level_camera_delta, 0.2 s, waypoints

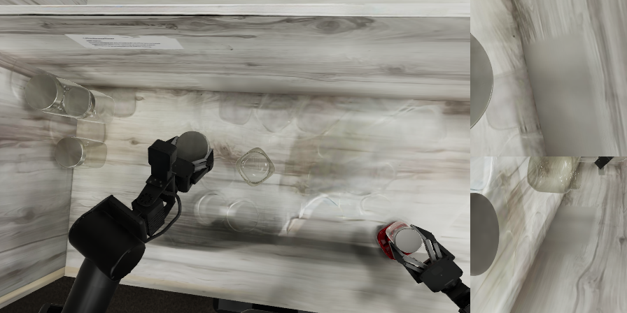R 299 747 -178, -64 22 74, 74 -10 67, 56. L -202 693 41, 24 70 67, 94 0 -34, 85. Camera 842, -14 99 2, 99 14 0

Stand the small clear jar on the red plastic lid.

R513512483502509511459 L500500500500500500459
